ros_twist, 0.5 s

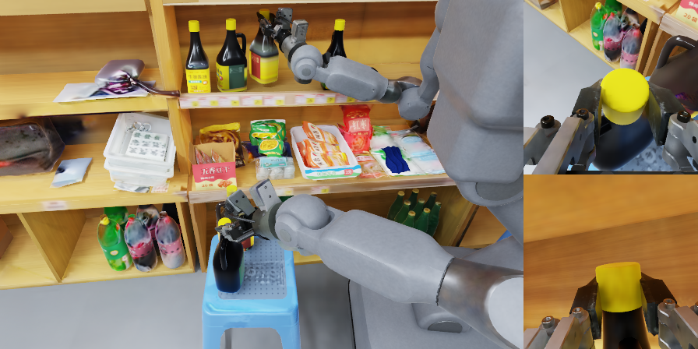R 524 -558 586, 53 -80 27, -83 -55 0, 31. L 561 112 244, 65 -48 -59, -59 -81 0, 31. Camera 397 704 870, 8 -79 -61, -99 -10 -1

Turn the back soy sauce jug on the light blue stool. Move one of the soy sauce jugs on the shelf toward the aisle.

right_twist: {linear: {x: 0.079, y: -0.093, z: -0.014}, angular: {x: 0.00, y: 0.01, z: 0.41}}
right_gripper: {position: 0.000}
left_twist: {linear: {x: -0.014, y: -0.014, z: 0.000}, angular: {x: 0.00, y: 0.01, z: -1.16}}
left_gripper: {position: 0.000}
